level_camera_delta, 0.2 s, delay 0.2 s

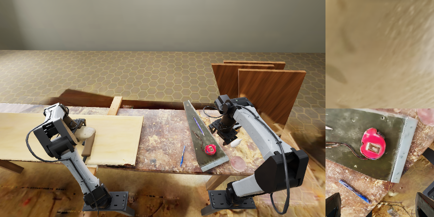R 274 645 358, 0 100 -1, 52 0 -85, 76. L -541 771 467, 8 100 5, 12 -6 99, 98. Camera 838, -2 75 66, 100 2 0

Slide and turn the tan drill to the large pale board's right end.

R500500500500500500501 L493496505493501508500
